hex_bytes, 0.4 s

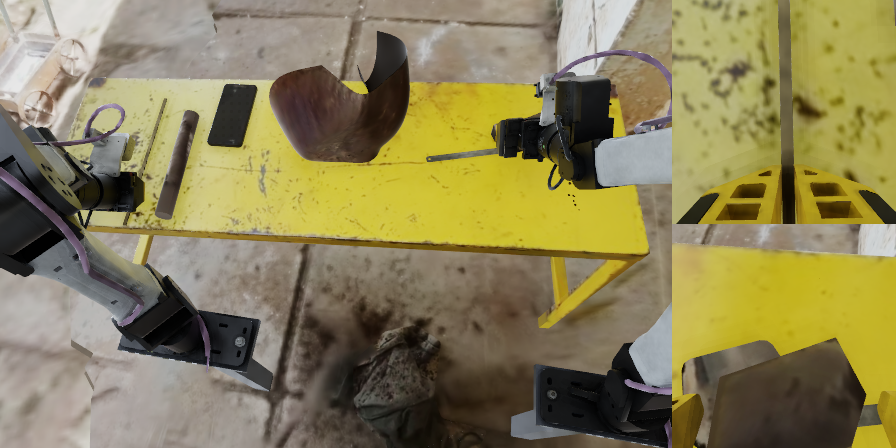R 285 686 501, 1 68 73, 100 -2 0, 92. L -436 714 436, 5 86 51, 99 0 -10, 6. Camera 728, -8 89 44, 100 9 0

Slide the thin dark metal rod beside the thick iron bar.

8078068028078067F5102800800800800800800FFF
